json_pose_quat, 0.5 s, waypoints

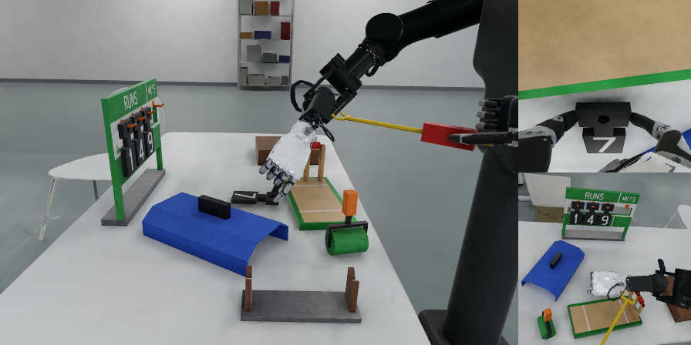R 473 33 18, 44 0 -90, -2 100 -1, 46, tips 0 95 197, -1 170 206, -11 117 143, -31 122 144, -48 130 145. L 152 120 192, 75 -51 -43, -60 -80 -9, 20, tips 26 108 197, 28 159 206, 31 119 145, 49 121 142, 66 128 140. Camera 427 808 370, 10 -93 -36, -99 -11 1
{"right": {"position": [0.473, 0.033, 0.018], "rotation": [0.224, -0.010, 0.974, -0.001], "gripper": 0.046, "thumb": [0.000, 0.095, 0.197], "index": [-0.001, 0.170, 0.206], "middle": [-0.011, 0.117, 0.143], "ring": [-0.031, 0.122, 0.144], "little": [-0.048, 0.130, 0.145]}, "left": {"position": [0.152, 0.120, 0.192], "rotation": [0.131, 0.794, -0.290, 0.518], "gripper": 0.020, "thumb": [0.026, 0.108, 0.197], "index": [0.028, 0.159, 0.206], "middle": [0.031, 0.119, 0.145], "ring": [0.049, 0.121, 0.142], "little": [0.066, 0.128, 0.140]}}

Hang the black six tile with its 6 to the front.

{"right": {"position": [0.476, 0.034, 0.031], "rotation": [0.228, -0.006, 0.974, 0.002], "gripper": 0.000}, "left": {"gripper": 0.000, "thumb": [0.026, 0.107, 0.197]}}
